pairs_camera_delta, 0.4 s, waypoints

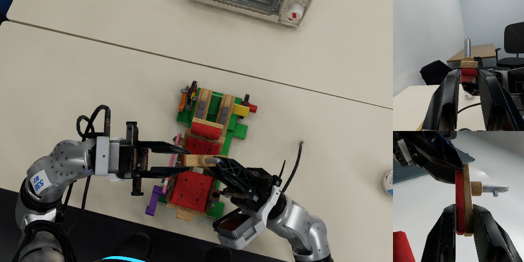R 28 45 537, -72 -56 -40, 52 -7 -85, 14. L -19 41 519, 97 0 -25, -3 100 -10, 18. Camera 808, 0 -26 -97

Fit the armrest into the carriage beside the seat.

R: position x=+0 y=+0 z=+0 rotation rx=+0.0 ry=+0.0 rz=+0.1 grip=+13 | L: position x=+0 y=+0 z=+0 grip=-18
